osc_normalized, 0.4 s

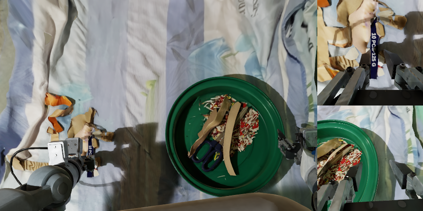R 311 -383 110, 71 0 -70, 0 -100 0, 52. L 317 193 35, 36 -17 -92, -7 -99 15, 24. Camera 103 12 1201, 29 -4 -96, -12 -99 0

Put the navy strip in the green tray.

[0.000, 0.000, 0.000, 0.000, 0.000, 0.000, -0.02, 0.044, -0.017, -0.102, 0.000, 0.000, 0.000, 0.59]
